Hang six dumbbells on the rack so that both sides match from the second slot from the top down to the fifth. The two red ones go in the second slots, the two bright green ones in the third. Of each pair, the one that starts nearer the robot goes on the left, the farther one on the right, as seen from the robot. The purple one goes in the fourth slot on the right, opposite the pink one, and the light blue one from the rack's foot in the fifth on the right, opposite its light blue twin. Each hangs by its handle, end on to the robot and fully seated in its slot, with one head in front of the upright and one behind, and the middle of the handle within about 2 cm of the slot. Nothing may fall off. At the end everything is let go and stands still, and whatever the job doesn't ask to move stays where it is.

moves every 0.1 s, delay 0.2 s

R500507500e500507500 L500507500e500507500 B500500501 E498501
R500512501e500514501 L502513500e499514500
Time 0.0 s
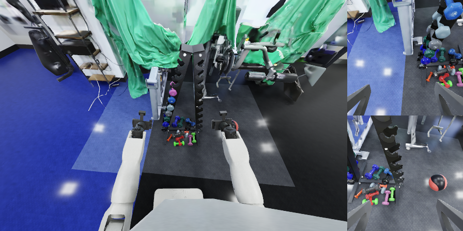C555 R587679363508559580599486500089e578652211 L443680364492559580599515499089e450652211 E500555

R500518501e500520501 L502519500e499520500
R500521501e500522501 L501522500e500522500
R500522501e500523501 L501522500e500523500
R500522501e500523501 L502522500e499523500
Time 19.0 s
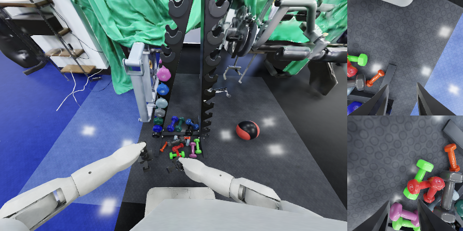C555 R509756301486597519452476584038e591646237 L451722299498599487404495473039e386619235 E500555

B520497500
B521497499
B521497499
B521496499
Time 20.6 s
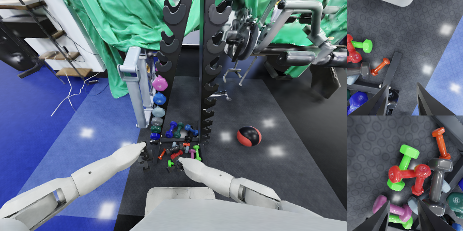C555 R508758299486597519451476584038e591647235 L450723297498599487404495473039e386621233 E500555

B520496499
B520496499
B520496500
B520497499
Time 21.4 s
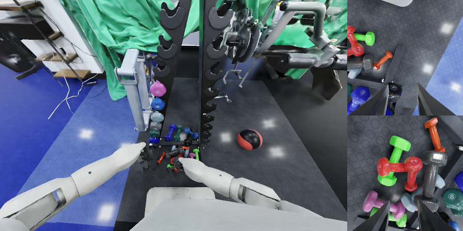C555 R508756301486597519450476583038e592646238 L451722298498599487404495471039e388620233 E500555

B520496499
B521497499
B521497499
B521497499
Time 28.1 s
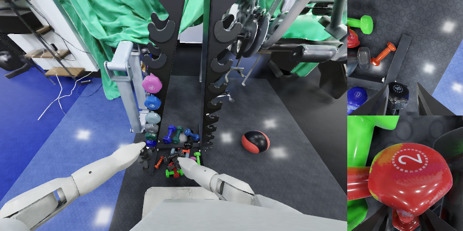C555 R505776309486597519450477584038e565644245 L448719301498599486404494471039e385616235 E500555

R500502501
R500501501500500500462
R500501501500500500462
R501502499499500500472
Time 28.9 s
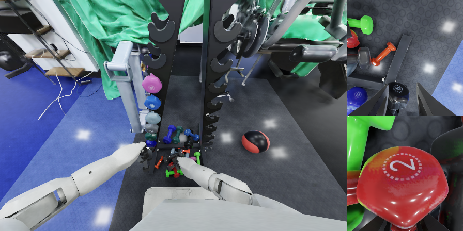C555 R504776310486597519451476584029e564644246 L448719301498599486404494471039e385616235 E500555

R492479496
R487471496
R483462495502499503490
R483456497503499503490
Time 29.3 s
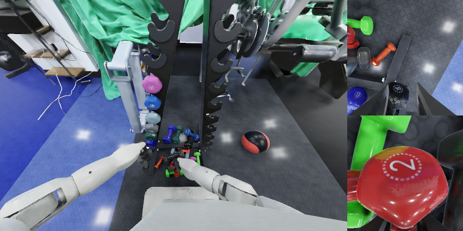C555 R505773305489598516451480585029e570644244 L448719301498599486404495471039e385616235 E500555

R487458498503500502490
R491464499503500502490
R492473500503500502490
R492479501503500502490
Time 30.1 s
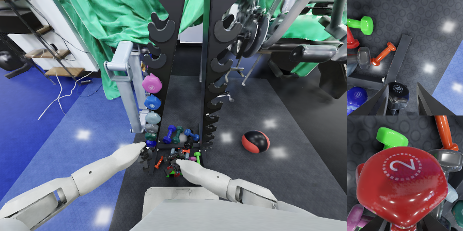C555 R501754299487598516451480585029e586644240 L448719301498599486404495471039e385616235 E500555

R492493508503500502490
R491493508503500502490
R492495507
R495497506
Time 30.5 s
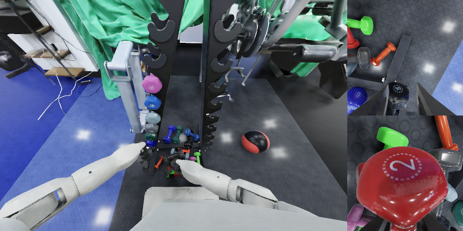C555 R501753299487598516450479584029e587643240 L448719301498599486404495471039e385616235 E500555

R498499504
R499500503
R500500503
R500500502
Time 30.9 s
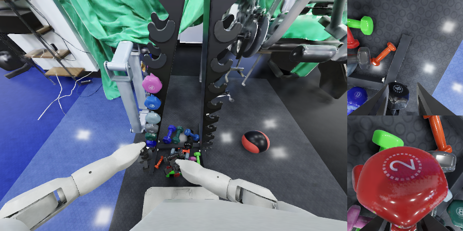C555 R500752300486597518451478584029e586644240 L448719301498599486404495471039e385616235 E500555

hold
hold
hold
hold
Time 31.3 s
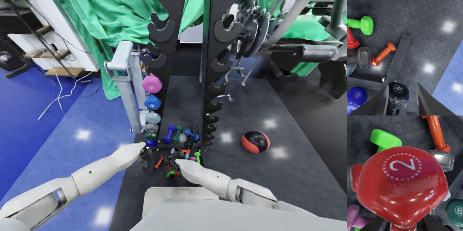C555 R500752300486597518451477584029e587643240 L448719301498599486404495471039e385616235 E500555

R504493501 L501502500
R509484503 L503502500
R518468505500498500490 L505503500
R525456507500497499490 L507504500
R530443508500494500490 L508505500
R533438507501492500490 L509505500
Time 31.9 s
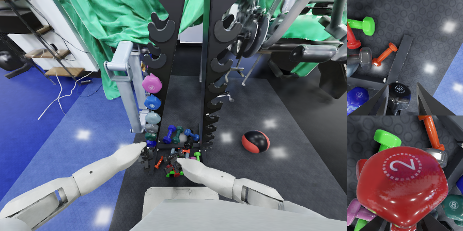C555 R501745300485597517450477584029e591642240 L449719301499599486404495471039e385617236 E500555

R532435503500490500490 L511506500501499500500
R529434500500488501490 L512507500501498499500
R527435498499487501490 L514507500500497499500
R528436498499487501490 L515508500500497499500
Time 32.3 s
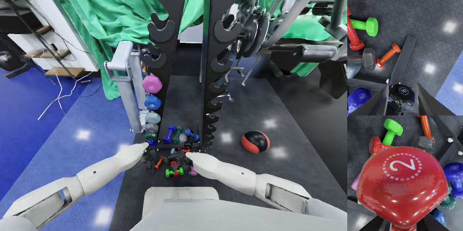C555 R512717302482597515440477577029e613632245 L453720301499599487405495470039e388619236 E500555

R529436499499487501490 L518509500500497498500
R529435502500486502490 L519509499500496498500
R530436502499487501490 L519510499500496498500
R531436502499487501490 L521510499499496497500
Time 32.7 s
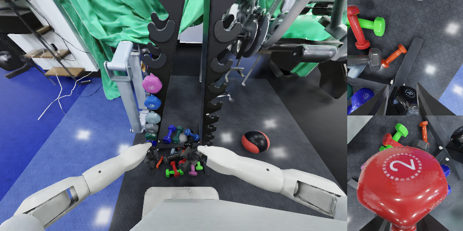C555 R520695301478597511429477566029e628622248 L458722302501599488406497467039e391621237 E500555

R531436504499488502490 L522510500499496497500
R532437505499488503490e532465498 L522510500500496498500
R533437507500489503490e531464495 L523511500500497498500
R533439507500490503490 L523512499499497498500
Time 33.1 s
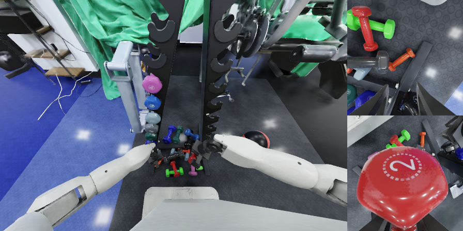C555 R531665302472596503418474550029e643606250 L466726302505599487408500462039e397626238 E500555

R533439507500491504490 L522512499
R534438511501492504490 L522512500
R535437516503494505490 L522512501499500499500
R535437518503495505490 L522513500
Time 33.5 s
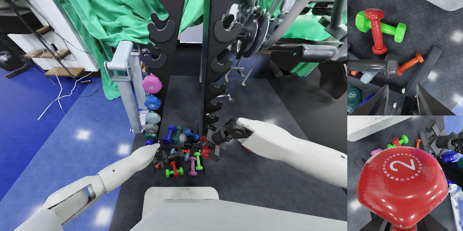C555 R542640305465594499413468538029e653591249 L474730303507599487409501458039e403630239 E500555

R533438519503496507490 L522512501499501500500
R531438521504497508490 L521511504500502500500
R530438524505499509490 L521512504500504500500
R531438526505500509490 L520513503500504501500
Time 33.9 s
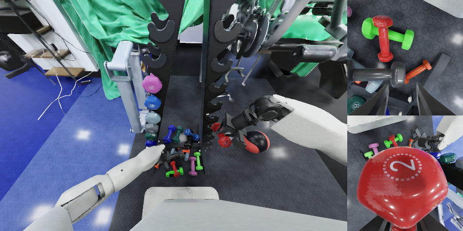C555 R553615311457590499413459528029e662575246 L482735302508599485409501459039e410633240 E500555

R529437529506501511490 L519514502500504501500
R527436530506502512490 L519514502500505501500
R523435531507503513490e505485492 L517515502500505501500
R522435532508504514490e503490495 L516516502501505501500
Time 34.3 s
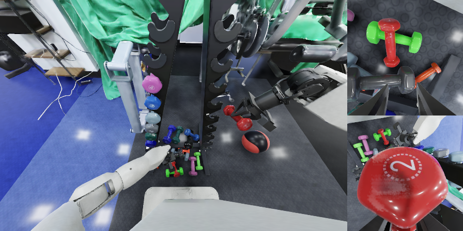C555 R563591320446584504418447522029e667563241 L490740302505599484407499464039e418636243 E500555

R517438532508504516490 L514516502501505501500
R514442531507504516490 L513516501500504501500
R512439534508505516490 L511516501500503501500
R507430536511505519490 L509515501501503501500
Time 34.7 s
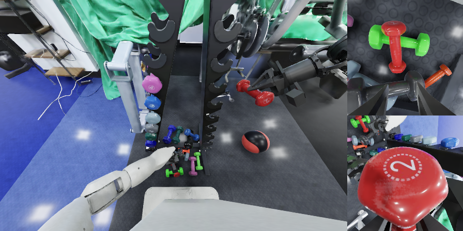C555 R570567332434573515429432518029e668559241 L495746302503599484405498470039e425638246 E500555

R498428536512505521490 L507514500
R494431535511505520490 L505514500
R484434535510505518490 L503513500
R477433534511505518490e475524549 L502512500
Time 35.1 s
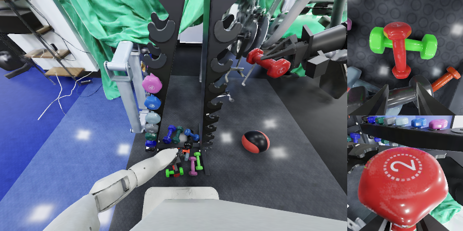C555 R572547343424559527442419512029e666559245 L498751301501599484404497473039e430639247 E500555

R465439527509503516490e471522553 L501510500
R458445523507502515490e468517554 L500508500
R461461516504501510490e472510544 L500506501
R468471509503500507490e478505533 L500506501
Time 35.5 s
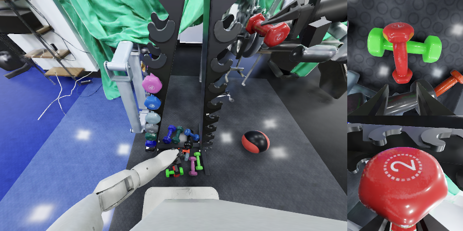C555 R562526356418541540458409505029e658567262 L499756301501599484404497473039e434640247 E500555

R484481503502499505490 L500504501
R500487502501500504490 L500502501
R506490503500501504490 L500501502
R506490502500501504490 L500501502
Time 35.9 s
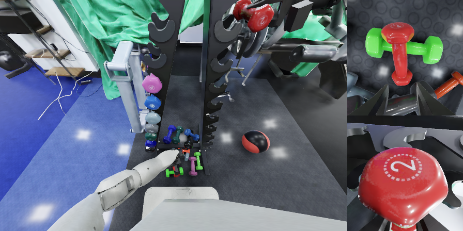C555 R550520359416536540462408502029e650570273 L499757301501599484404497473039e435640247 E500555

R505490502501501504490
R505490502501501504490
R504491502501500504490
R502495501
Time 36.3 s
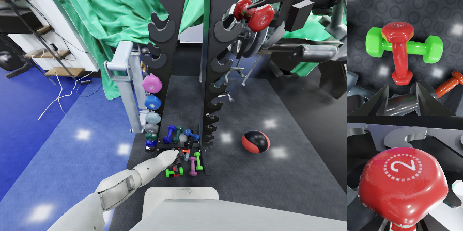C555 R550519359416535540462407503029e650570273 L499757301501599484404497473039e435640248 E500555

hold
hold
hold
hold
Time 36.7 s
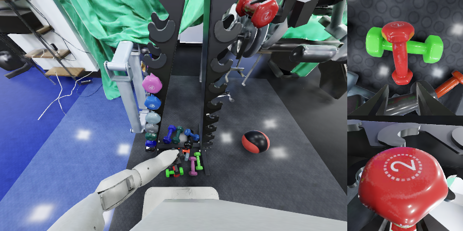C555 R551518360415533541465406502029e650570273 L499757301501599485404497473039e435640248 E500555

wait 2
R491498496502501500490
R481494493504503501490
R476495494503502501490
R473498495
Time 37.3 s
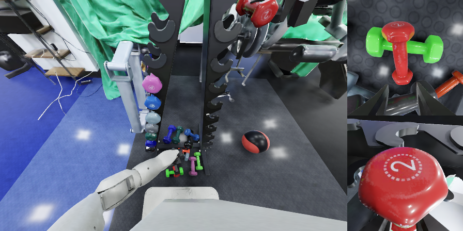C555 R550517360416532543465406502029e650570274 L499757301501599485404497473039e435640248 E500555

R477503500
R480505502
R484506502
R486507502
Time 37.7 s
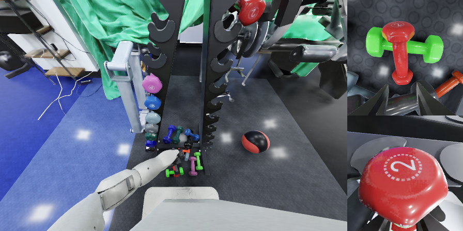C555 R541515358415530543467406500029e646571278 L499757301501599485404497473039e435640248 E500555

R487509501
R489511502
R492512502
R494513502
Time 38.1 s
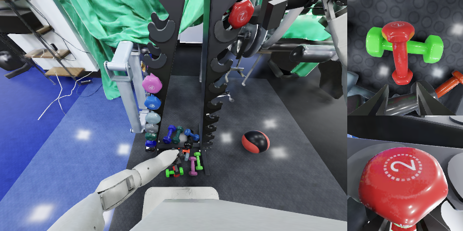C555 R536517358415530543466406500029e644572280 L499757301501599485404497473039e435640248 E500555

R497511502
R498510502
R498510502
R498509502
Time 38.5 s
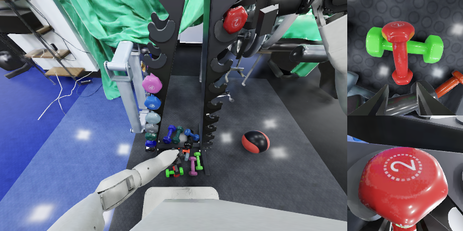C555 R534520358415530543466406500029e643573280 L499757301501599485404497473039e435640248 E500555

R499510501
R499511502
R500513502
R500513502
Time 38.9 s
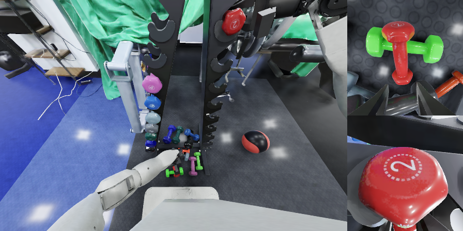C555 R533521358415529543467405499029e643574280 L499757301501599485404497473039e435640248 E500555

R500512502
R501511502
R501510502
R501510502500501497490
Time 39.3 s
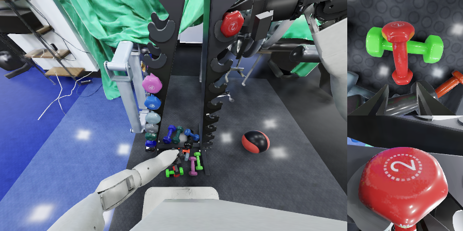C555 R533522358414528543469405499029e643575279 L499757301501599485404497473039e435640248 E500555

R501509501
R502508502
R501508501
R501508501
R501507501
R501506501
R501505501
R501505501
R501504501
R501504501
R501504500 L501508500499500501500
R500504500 L502515499
R500504500 L504523498498500502500
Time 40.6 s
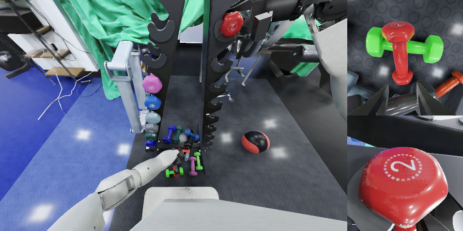C555 R533522358415528544468405499029e643575279 L499757301501599484404497473039e436640248 E500555

R501503500 L505528496
R501503501 L506530496499499501500
R500503500 L506528496
R500503500 L503525496
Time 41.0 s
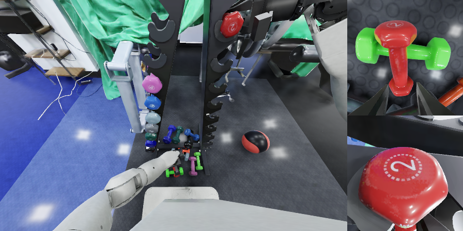C555 R533522358415528544468405499029e643575279 L499767300499598482404494473039e444641250 E500555

R500503500 L503521497
R501503500 L503517498
R500503500 L502514499
R500503500 L502509499
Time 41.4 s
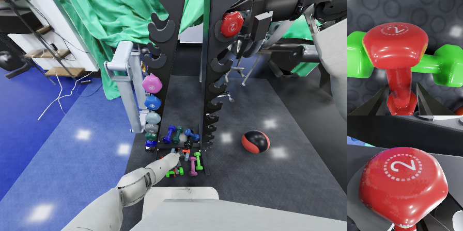C555 R533522358415528544468405498029e643575279 L500775298499598482404494472039e454642251 E500555

R500503500 L502505500
R500502500 L501503500
R500502500
R500502499 L501501500500500501461
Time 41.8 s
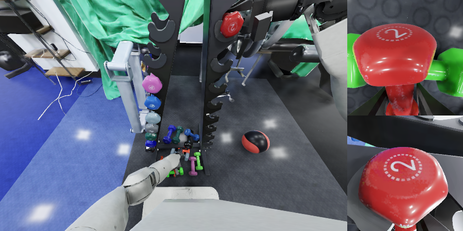C555 R533522358415528544468405498029e643575279 L500779298499598482404494472039e460641252 E500555

R500503499 L500501500500500501461
R500503500 L501501500500500500472
R500503500 L500501500500500500472
R500503500 L499501500500500500472
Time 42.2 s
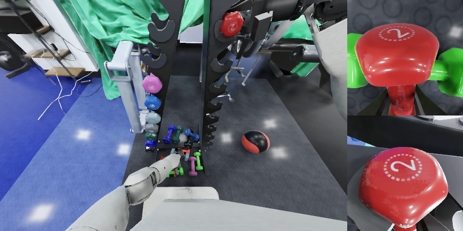C555 R533522358415528544468405498029e643575279 L501779298499598482404494472029e461641252 E500555

R500503500 L500495501
R500502500 L500489503
R500502500 L503479503
R500503500 L502472506
R500502499 L502465507
R500502499 L501461506
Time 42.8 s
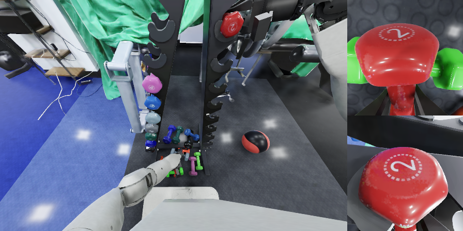C555 R533522358415528544468405498029e643575279 L501774297497598482404492474029e454642250 E500555

R500503500 L501464503
R500503500 L502468502
R500503500 L503476501
R500502500 L503481501
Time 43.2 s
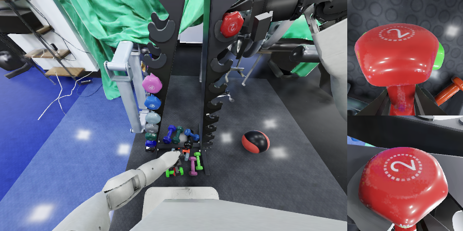C555 R533522358415528544468405498029e643575279 L499761298496598482404491473029e440641248 E500555

R500502500 L503489502
R500502500 L503494503
R500503500 L504497504
R500503500 L505496504
